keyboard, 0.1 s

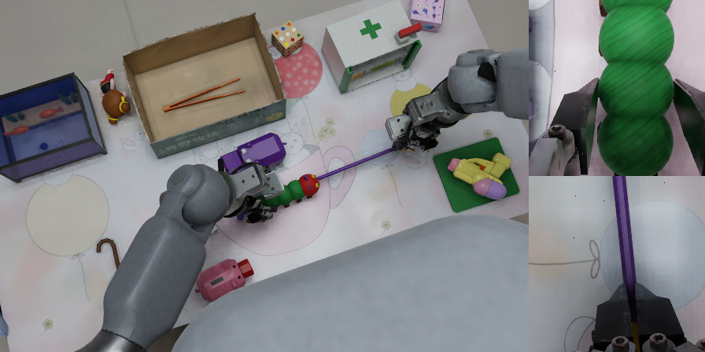R 273 1177 333, -25 96 -11, -38 1 93, 7. L 12 1179 222, 40 90 15, 37 -1 -93, 42. Camera 1221, 0 97 22, 100 0 0

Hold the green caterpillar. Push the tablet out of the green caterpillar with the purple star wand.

R> d4 w1 x7 L> w1 z20
